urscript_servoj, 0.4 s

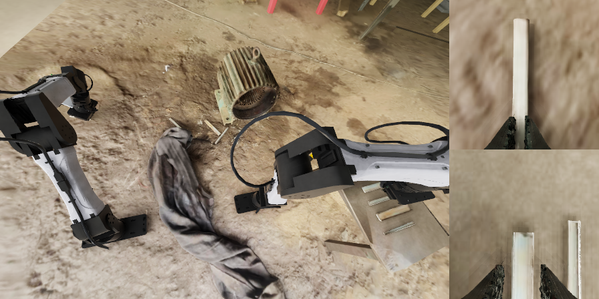R joints -103 76 82 -67 -8 -14, -45 -573 248, 3 -48 -88, -100 -5 -1, 29. L joints 11 142 117 -50 -25 -58, 513 433 14, 15 45 -88, 95 -32 0, 10. Camera -43 -46 651, 41 -18 -90, -20 -97 10
servoj([-1.7923, 1.3351, 1.4249, -1.1704, -0.1334, -0.2395]) # right
rq_move(176) # right
servoj([0.1847, 2.4832, 2.0484, -0.8778, -0.4289, -1.0145]) # left
rq_move(229) # left

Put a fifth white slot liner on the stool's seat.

servoj([-1.7389, 1.3470, 1.5679, -1.3208, -0.1655, -0.1672]) # right
rq_move(68) # right
servoj([0.1671, 2.3888, 2.0365, -0.9305, -0.3591, -1.0237]) # left
rq_move(255) # left
